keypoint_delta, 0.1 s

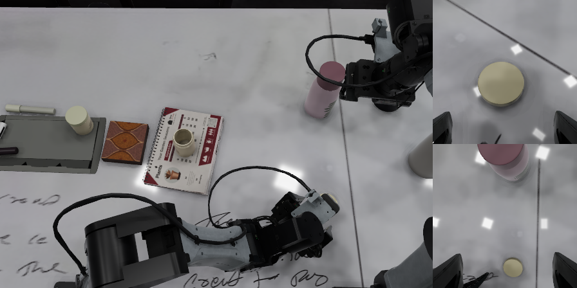R 266 653 402, -15 95 27, 99 17 -3, 69. L 198 851 222, 62 61 49, 62 0 -78, 79. Camera 900, -1 91 42, 100 1 0

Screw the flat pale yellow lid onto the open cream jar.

R500500500496499501504501501 L497500500498499504503498497
